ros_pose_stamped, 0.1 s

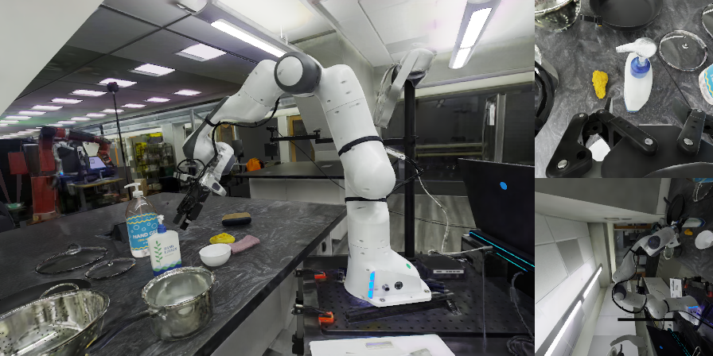R 626 -120 157, 48 43 -77, 66 -75 -1, 89. Camera 184 736 443, 12 -98 -15, -99 -11 -8
pose: {position: {x: 0.6257, y: -0.1197, z: 0.1566}, orientation: {x: -0.881, y: -0.328, z: -0.319, w: 0.123}}
gripper: {position: 0.0886}

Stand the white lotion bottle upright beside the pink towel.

pose: {position: {x: 0.6313, y: -0.1129, z: 0.1576}, orientation: {x: -0.882, y: -0.323, z: -0.323, w: 0.119}}
gripper: {position: 0.0885}
